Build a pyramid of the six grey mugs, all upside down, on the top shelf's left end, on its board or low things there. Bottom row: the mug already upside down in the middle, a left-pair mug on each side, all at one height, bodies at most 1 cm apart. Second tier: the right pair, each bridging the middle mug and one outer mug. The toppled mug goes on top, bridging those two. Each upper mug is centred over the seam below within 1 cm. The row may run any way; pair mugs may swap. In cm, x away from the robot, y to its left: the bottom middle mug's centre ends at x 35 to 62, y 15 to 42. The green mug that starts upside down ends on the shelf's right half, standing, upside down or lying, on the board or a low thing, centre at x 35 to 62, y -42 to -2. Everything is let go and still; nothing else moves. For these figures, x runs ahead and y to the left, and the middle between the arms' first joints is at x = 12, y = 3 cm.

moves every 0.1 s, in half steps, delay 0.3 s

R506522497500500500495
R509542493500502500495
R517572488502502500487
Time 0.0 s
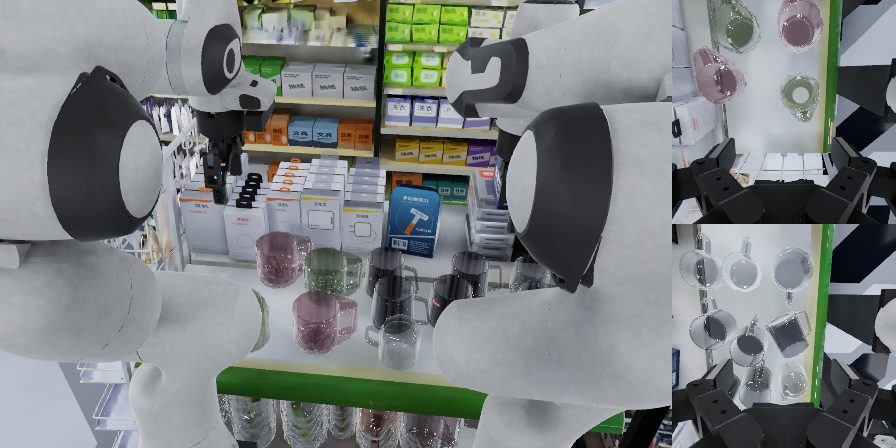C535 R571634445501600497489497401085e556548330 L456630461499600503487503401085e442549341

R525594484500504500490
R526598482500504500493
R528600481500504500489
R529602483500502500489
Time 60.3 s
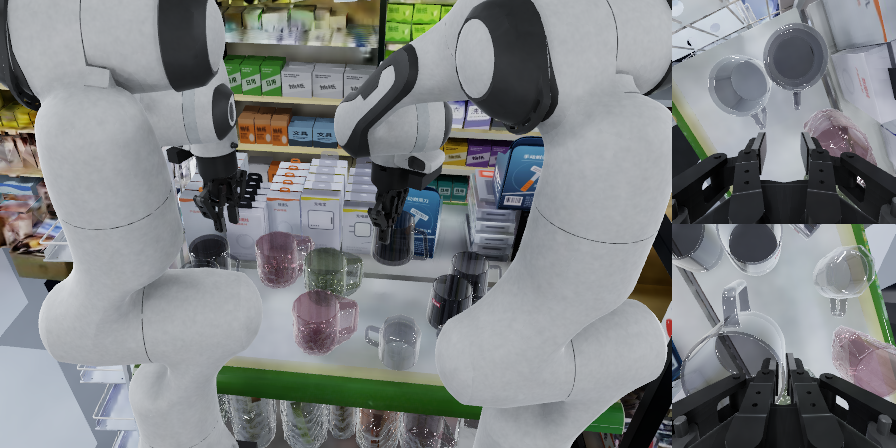C535 R525665475496599489446488417007e555543382 L448664485506600493551503586032e447541387

R503434444464530529494 L562444432488534455500
R497432446467532531494 L567442436492534453500
R489432449467532533494 L569440438496534450500
R480430452467532535494 L571440444500532450500
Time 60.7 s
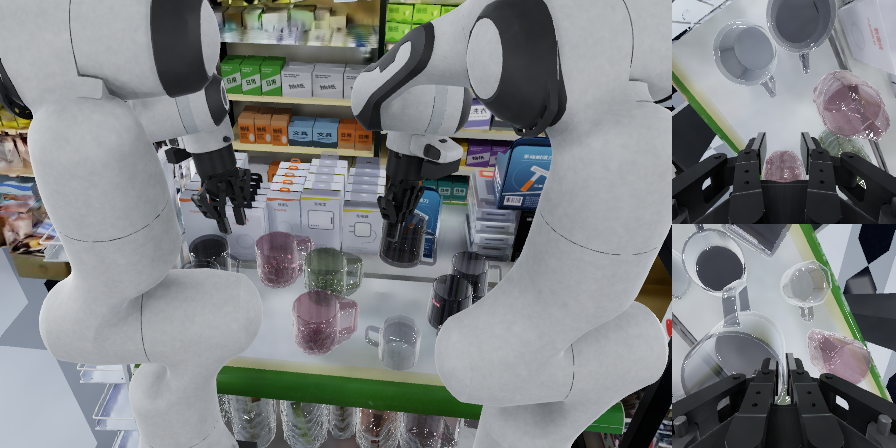C535 R528659468485596477437473428007e557542378 L453660478519597485560501580032e446540382

R474430456467532535494 L574442447504532449500
R469428463469532537494 L576444451507530447500
R465428467471532539494 L576446451509530447500
R461426473473532540494 L574448453511530447505
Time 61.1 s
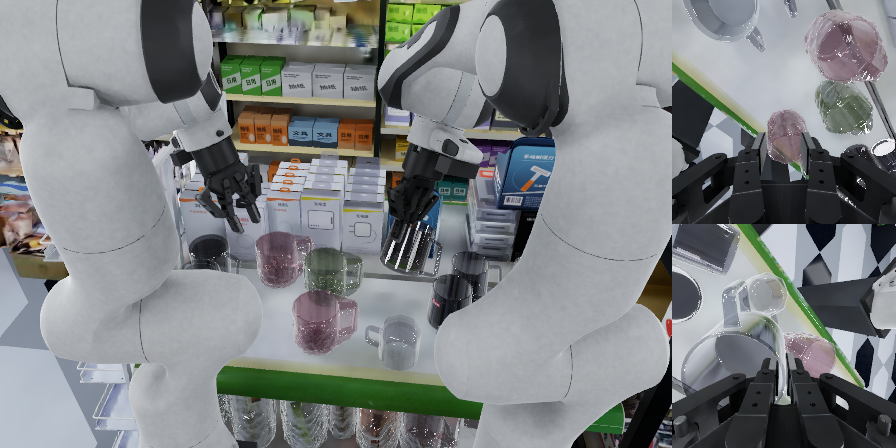C535 R529654460468588465431453445007e559541376 L461654471536591478569490572032e446540378

R462426477474532542494 L574448455515528446505
R462428483476532544494 L573448459517526446500
R463430487476532546494 L573448461520524448500
R463430495478532548494 L571446466523524448500
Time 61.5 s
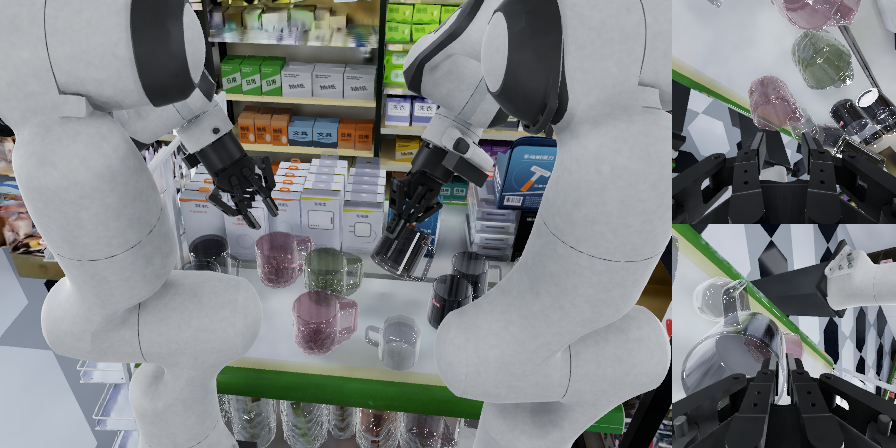C535 R525648456448576460432435465007e560541376 L470648466552582476573472563035e444540375

R464430501480532550494 L569446468525522448500
R467430511482532552494 L568446470527520447500
R471430517484532552494 L564446472529520447500
R476430526489530553494 L562446476531518447500
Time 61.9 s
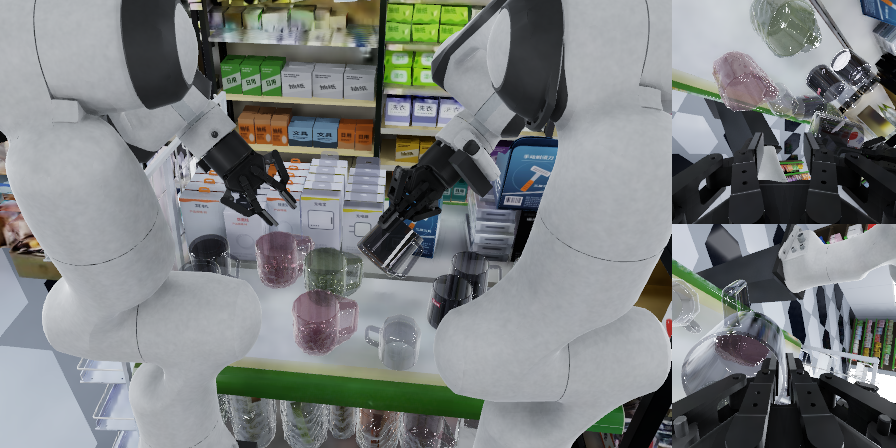C535 R521643454429560463441421484007e562541376 L479643463567570476570452553037e443540374

R483428532491530555494 L560446479534516449500
R489428539495530557494 L557446483536514449500
R496428545499530556494 L555444485538512448500
R506428550501530556494 L551444485538512450500
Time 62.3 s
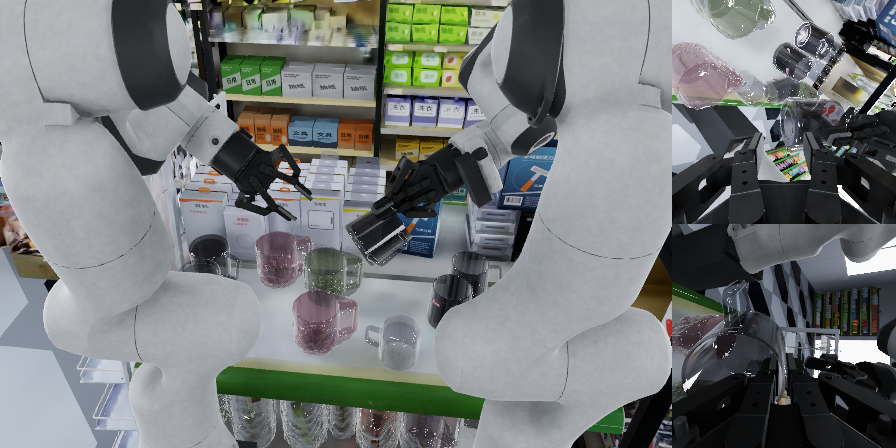C535 R518637457413541472457410501007e563542378 L487638462579558478561432541037e442541373

R513428553505532558494 L549444488540510450500
R521426556509532557494 L545444490540508452500
R527428554511530553494 L541446492540506454500
R526436544512524545494 L532454493533506463500
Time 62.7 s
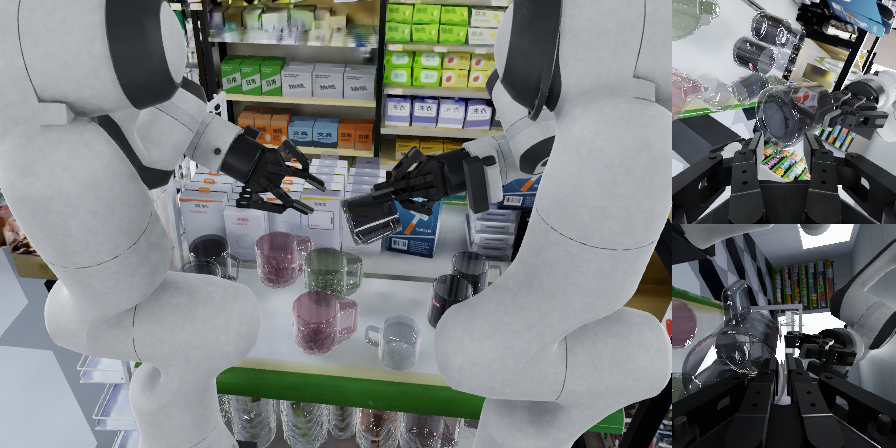C535 R518631462403520486479403511007e565542381 L493634462588544482547416528037e441541373

R525440538513520539494 L526458494529504467500
R523442532515516535494 L522462494526504472500
R521444528515514531494 L520464494524502474500
R520446526515512529494 L520466494520502476500
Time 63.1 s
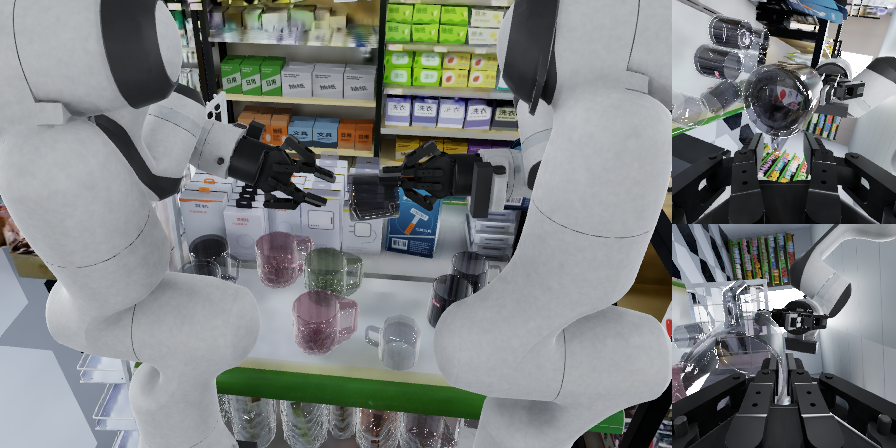C535 R522627469400501500499401513007e567543385 L498630462594532485534407514037e440541373

R518448524514512525494 L518468494518502476500
R518448522516512525494 L518468494518504478500
R520448520516512525494 L516470497518502478500
R520448520516512525494 L514470497518502478500
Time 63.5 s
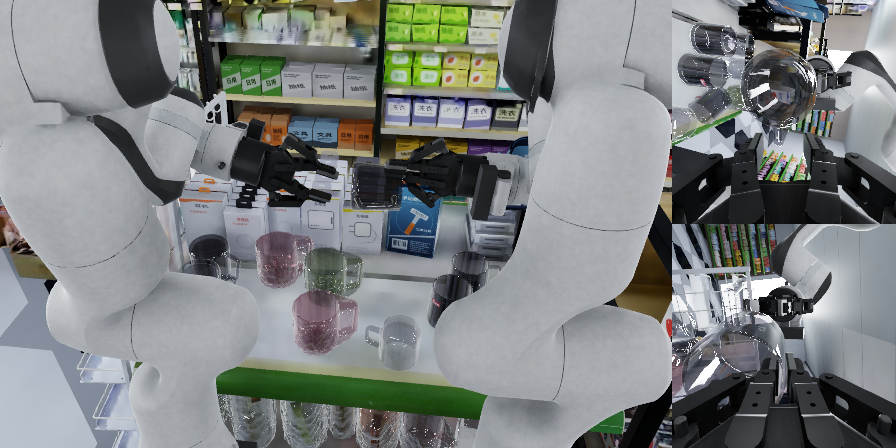C535 R524625472401492506508401512007e568544388 L499628462596527487528404508037e440541373

R518452517516510521494 L514472497514502481500
R515454513514506519494 L512476495513502483500
R511456509514504517494 L512476495511502485500
R509456509513504515494 L510476495511502485500
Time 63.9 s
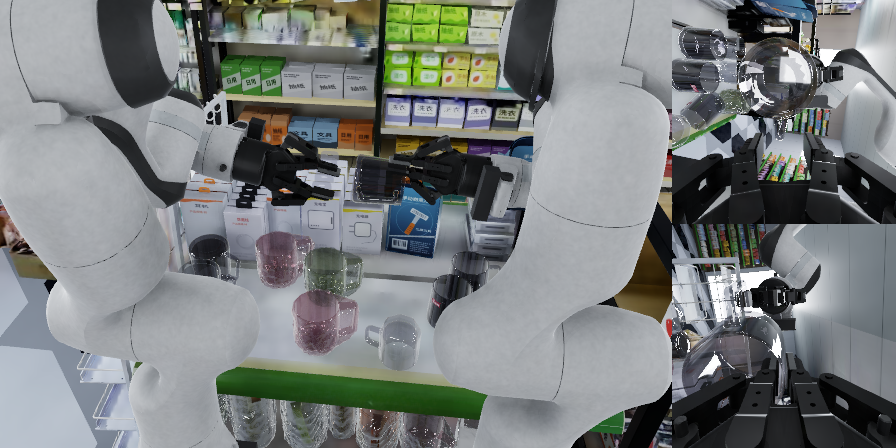C535 R526624474401487511514402510007e568545389 L500627462597523488524403503037e439541373

R507456509515504515494 L510476497511502487500
R507456509515504513494 L508482497509502489500
R507462507511504511494 L504490498505502493500
R505474506509502507494 L502494498
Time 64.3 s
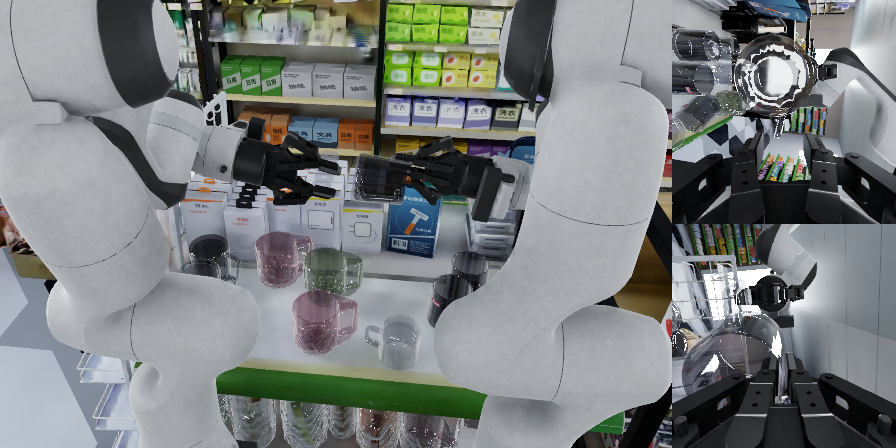C535 R526623474402485511516402510007e568545390 L501625462597521488521402501037e439541373

R500484504
R498492502
R496498500
R496500500
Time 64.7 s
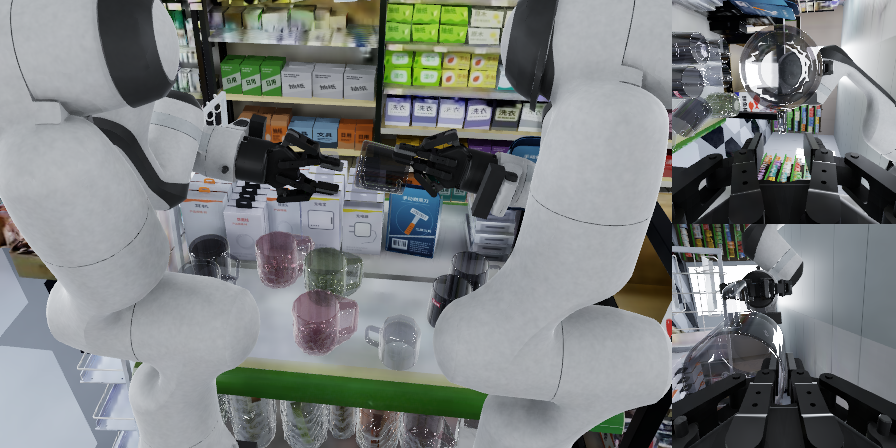C535 R528619475403479513522402504007e569545390 L502623461598517488517401498037e439541373

hold
hold
hold
hold
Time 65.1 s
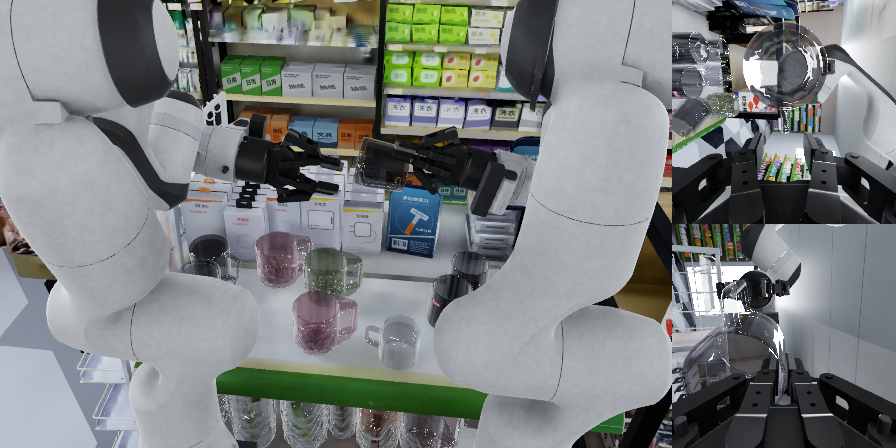C535 R527618475403479512522402503007e569545390 L502623461598517488517401498037e439541373

L514502501
L532504501500498500500
L548506500502498502500
L560510497
L558516501503498506500
L555516505503496506500
L543516512503496506500
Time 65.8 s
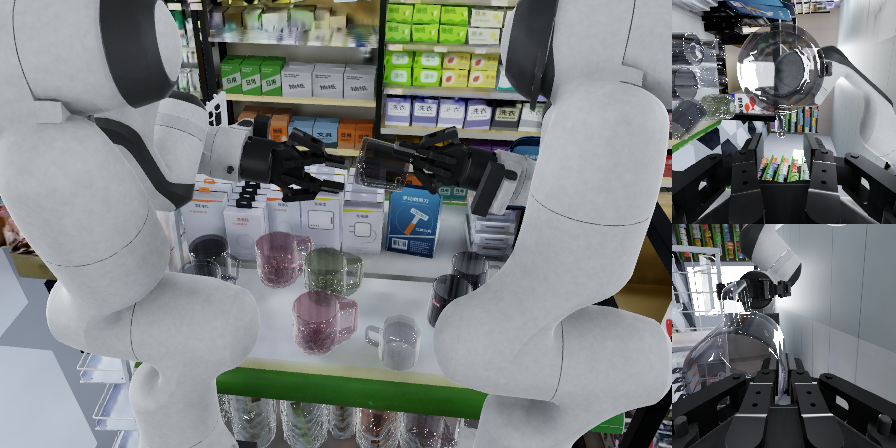C535 R528618475403479512522402503007e569545390 L505623462598515488515401498037e440541373

L535516515503498506500
L525514512503498506500
L519512512503498506500
L513510511505498506500
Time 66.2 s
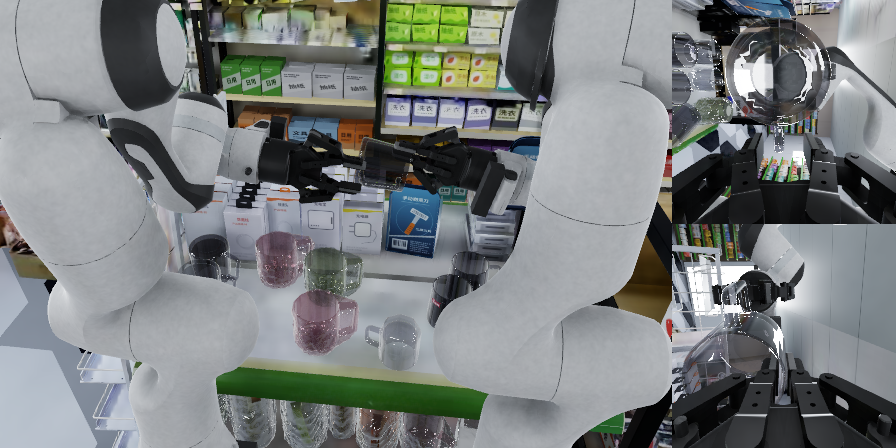C535 R528618475403479512522402503007e569545390 L512623462598515489515401499037e441541374

L513508511505500506500
L513506509505500506463
L513506509503500506463
L513506509503500506466
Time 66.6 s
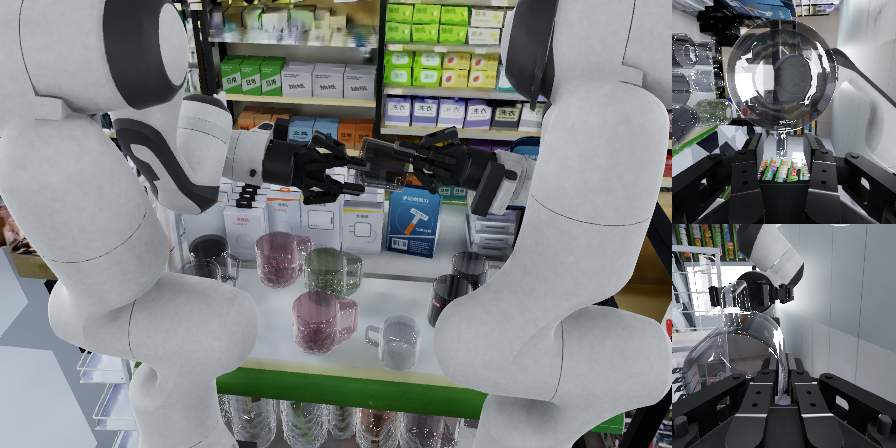C535 R528618475403479512522402503007e569545390 L513624462598515490515401499037e441541375

L509502507502500504475
L504502504500500502484
L502500502500500502487
R498500498498498500524 L502500502500500502487
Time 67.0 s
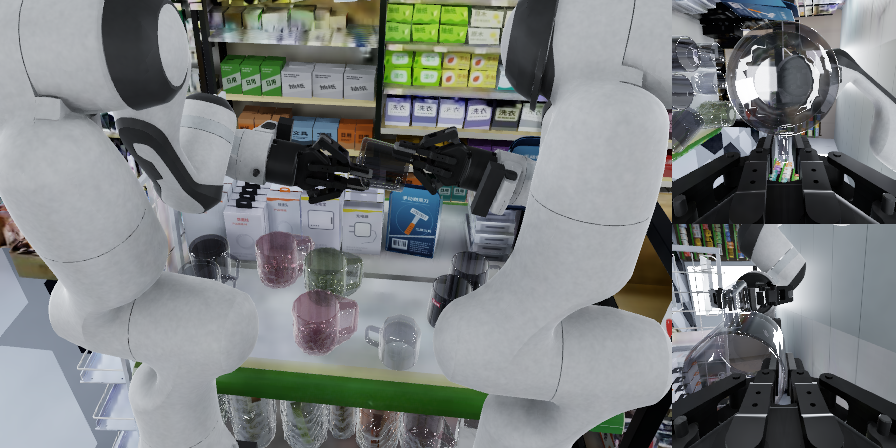C535 R528618476403479512522402503007e569545390 L514625463598517490517401497015e441541375

R498500498498498500524 L502500502500500502487
R498500498498498500522
R500502498500498500513 L500492500
R524508494500498498500 L474484502
